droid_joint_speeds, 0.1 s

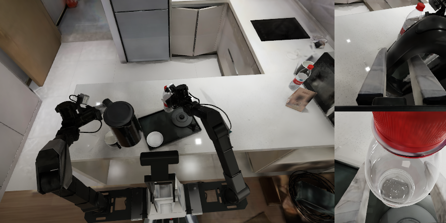R joints 25 137 -99 -8 11 -7, 548 -44 164, 67 54 -51, 62 -78 -1, 62. L joints 8 94 -58 -14 -51 -2, 401 261 318, 68 -69 -27, -60 -72 35, 29. Camera -107 -22 1022, 54 -1 -84, -6 -100 -2

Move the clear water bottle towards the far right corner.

[-0.22, 0.25, -0.56, 0.30, 0.02, 0.00, 0.78, 0.00, 0.00, 0.00, 0.00, 0.00, 0.00, 1.00]
